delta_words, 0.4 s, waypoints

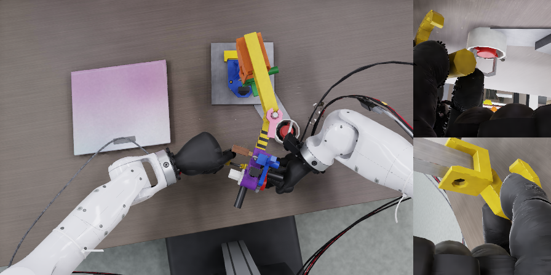R 118 1097 2, -67 69 26, 30 -6 95, 7, tips 18 -133 189, 17 -155 186, -2 -123 118, 10 -123 107, 23 -120 99. L 42 1054 28, 63 72 -28, 56 -17 81, 13, tips -18 126 195, -14 144 186, -27 122 117, -12 121 111, 6 120 104. Camera 1167, 0 100 8, 100 0 0

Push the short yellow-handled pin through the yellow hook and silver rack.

R right 0 tipaway 0 close 7t500500500i500499501l500500500 L right 8 near 3 close 13t499499500i500501500m500500500
